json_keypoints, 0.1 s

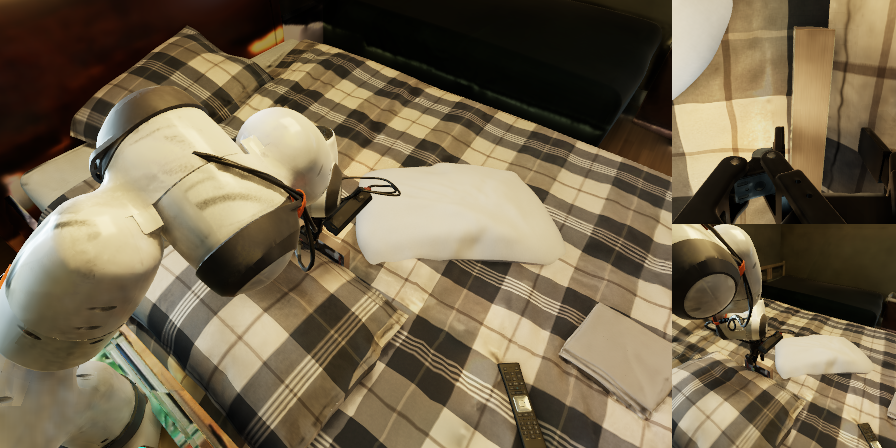R 573 57 409, 4 0 -100, -100 -5 -4, 58. Camera 117 -393 1230, 48 42 -77, 66 -75 0
{"arm": {"points": [568.0, 56.7, 528.4, 611.8, 58.9, 410.2, 534.3, 54.8, 406.9]}}

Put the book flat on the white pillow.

{"arm": {"points": [573.3, 56.9, 527.6, 617.1, 60.0, 409.4, 539.8, 56.1, 406.1]}}
